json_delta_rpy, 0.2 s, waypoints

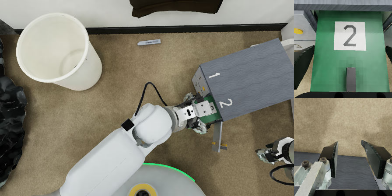R 273 -328 189, -1 0 -100, -42 91 0, 40. L 398 -156 151, 23 -61 -76, -94 -35 0, 99. Camera 306 1 860, 19 8 -98, 3 -100 -7

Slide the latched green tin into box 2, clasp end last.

{"right": {"position": {"x": -0.1, "y": -0.1, "z": -0.1}}, "left": {"position": {"x": -10.4, "y": 31.3, "z": 32.1}, "rotation": {"roll": -1.3, "pitch": -1.9, "yaw": -2.2}, "grip": 1.00}}
